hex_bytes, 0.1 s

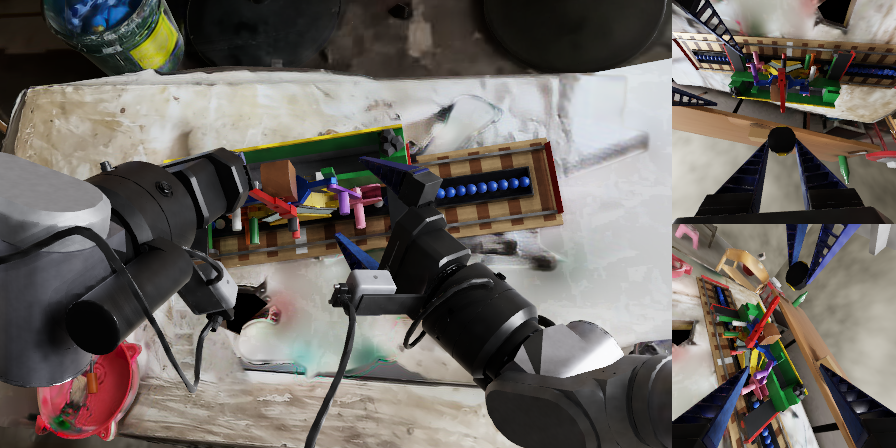R -97 676 215, -71 21 67, 38 -69 61, 103. L -218 584 234, 10 85 52, -97 19 -12, 39. Camera 855, -16 95 27, 99 17 0

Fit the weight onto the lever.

80080080080080080000083D7DF8327F67FA828FF2
